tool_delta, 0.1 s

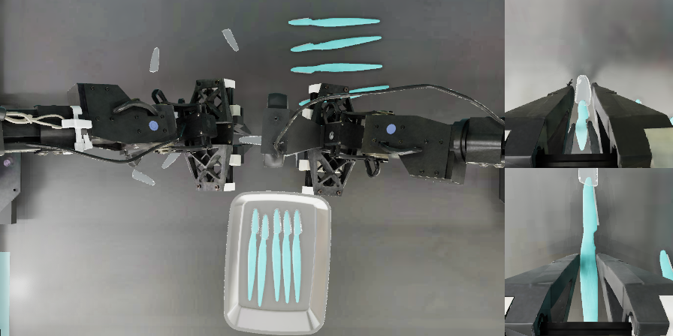R 56 824 50, -38 92 3, 7 0 100, 9. L -30 823 55, 41 91 0, 0 0 100, 12. Camera 870, -2 100 1, 100 2 0

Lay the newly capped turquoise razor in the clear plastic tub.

R512498502500495502491 L500500500500500500488
